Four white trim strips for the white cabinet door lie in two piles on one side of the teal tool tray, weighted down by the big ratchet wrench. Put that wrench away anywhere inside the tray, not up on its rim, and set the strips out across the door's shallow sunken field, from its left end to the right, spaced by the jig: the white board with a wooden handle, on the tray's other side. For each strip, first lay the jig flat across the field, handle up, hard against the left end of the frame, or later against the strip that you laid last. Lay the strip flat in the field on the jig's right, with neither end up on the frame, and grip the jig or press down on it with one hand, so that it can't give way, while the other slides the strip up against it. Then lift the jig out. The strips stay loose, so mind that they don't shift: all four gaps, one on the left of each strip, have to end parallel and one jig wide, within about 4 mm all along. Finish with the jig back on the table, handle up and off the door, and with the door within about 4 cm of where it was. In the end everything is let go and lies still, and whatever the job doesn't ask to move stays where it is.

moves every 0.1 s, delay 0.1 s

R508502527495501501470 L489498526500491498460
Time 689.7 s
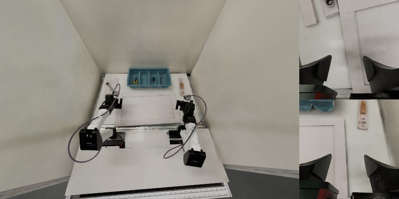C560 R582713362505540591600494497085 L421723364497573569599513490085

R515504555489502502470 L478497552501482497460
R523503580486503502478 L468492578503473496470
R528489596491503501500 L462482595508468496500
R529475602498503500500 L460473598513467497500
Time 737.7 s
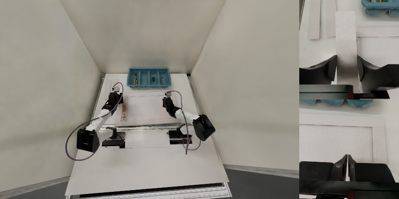C560 R543725375493549587600499508003 L437715371496558582600504502053

L544513493501496496490
L539510491505494495490
L531511493509492494490
L524521493508491495490
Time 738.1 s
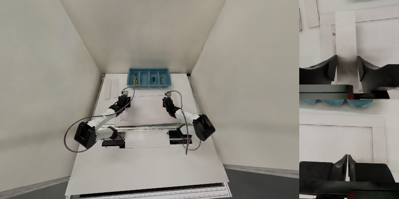C560 R543725375493549587600499508003 L449720365499561579600506498053

L515532500507490495490
L513533509507491494490
L510526518509491492490
L511519524510492491490
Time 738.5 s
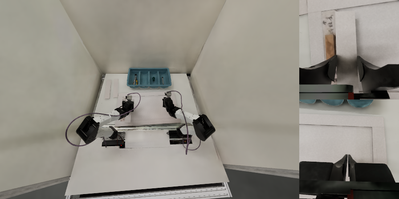C560 R543725375493549587600499508003 L452735361493565576600510500053

L511508526510494490490
L509502525510495490490
L506497522510495491490
L505496520509496491490
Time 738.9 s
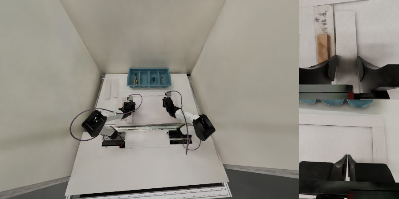C560 R543725375493549587600499508003 L454740365493564577600508502053

L504496516507496492490
L503496514507496493490
L504495512507497493490
L504494512507497493490
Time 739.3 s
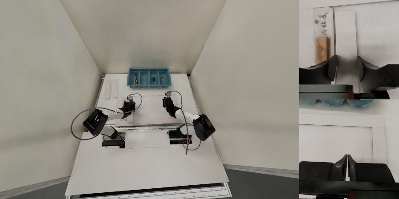C560 R543725375493549587600499508003 L454740366493563577600507503053

L504494512507497493490
L503494511506497493490
L503495510506497494490
L503495508505498495490
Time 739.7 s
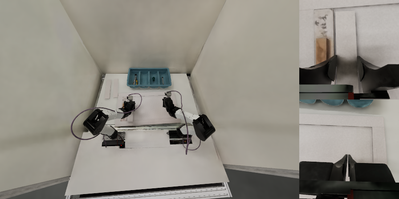C560 R543725375493549587600499508003 L454740367493562578600505505053

L505495507504499496490
L504495506503499497490
L503496504502500498490
L501497503
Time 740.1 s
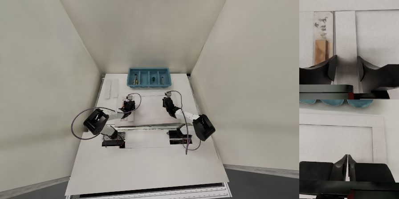C560 R543725375493549587600499508003 L455739368494560580600502506053

L501498501
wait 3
L501501500499501500490
L501503500497502500490
L502505501496502500490
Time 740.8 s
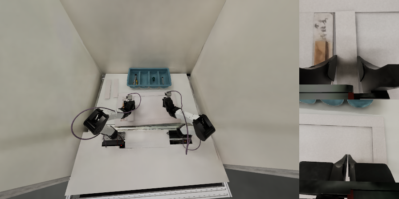C560 R543725375493549587600499508003 L455739369495560580600501506053

L501506501495502500490
L502507501495503501490
L503505502495503501490
L503502503496503501490
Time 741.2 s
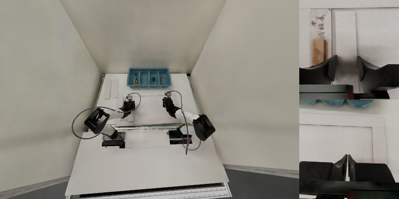C560 R543725375493549587600499508003 L455741368497563578600500505053

L503501502496502501490
L501502503497502502490
L500503504496502502490
L500504506496502502490
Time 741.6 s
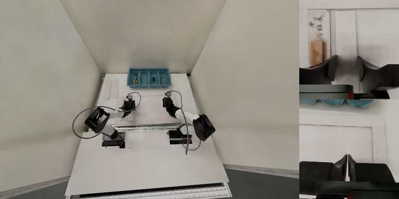C560 R543725375493549587600499508003 L455741370497563577600499505053

L500504506496502502490
L500504504496502502490
L501504502497503502490
L501503501497503502490
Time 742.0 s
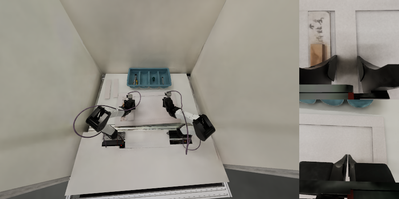C560 R543725375493549587600499508003 L455742371497564577600499505053

L501502501497502502490
L501502501497502502490
L502501501498502501490
hold
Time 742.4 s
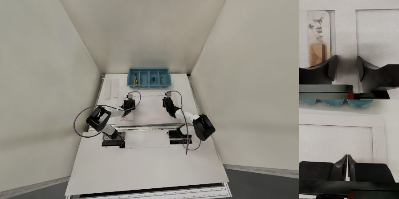C560 R543725375493549587600499508003 L455742371496565576600500504053

hold
hold
hold
hold
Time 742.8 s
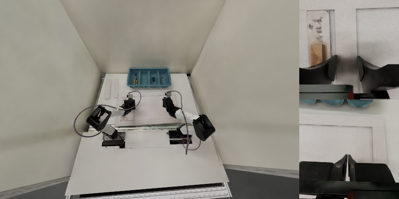C560 R543725375493549587600499508003 L455742371497566575600501503053

hold
hold
L500499500500500500514
L500499500500500500509
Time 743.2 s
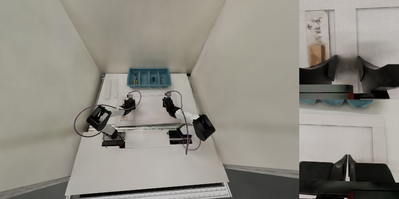C560 R543725375493549587600499508003 L455742371498566575600501503058

L500500500500500500508
hold
hold
hold
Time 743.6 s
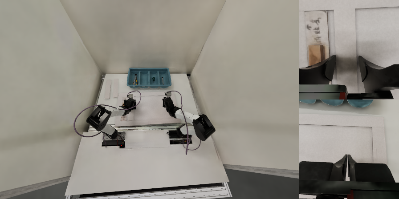C560 R543725375493549587600499508003 L456742371498566575600500502062

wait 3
L498490510507498501500
L497479520514496501500
L499462523519496498500
L502448523521496494500
L497447516515498493500
L493448512508498493500
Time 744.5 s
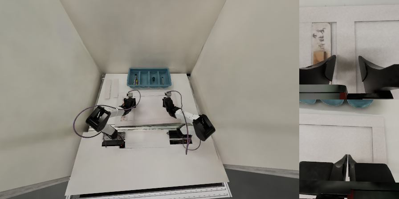C560 R543725375493549587600499508003 L456734376498555583600497504062

R473502494501500500500 L481464506494499496493
R446504487502500500500 L473483498480502500493
R422505482503500500500 L468500488470504503495
R415499484506503502500 L467511479464506504500
